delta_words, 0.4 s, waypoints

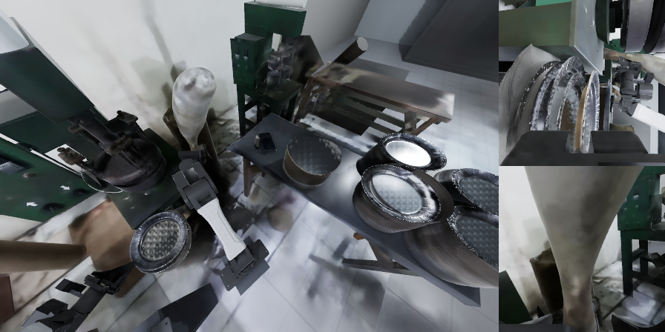R -315 626 521, -16 -5 99, 97 15 17, 74. L -459 672 -9, 26 28 92, 15 -96 25, 0. Camera 674, 0 82 57, 100 0 0

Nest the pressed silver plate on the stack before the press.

R left 6 down 18 near 4 tipnear 1 open 1 L close 1
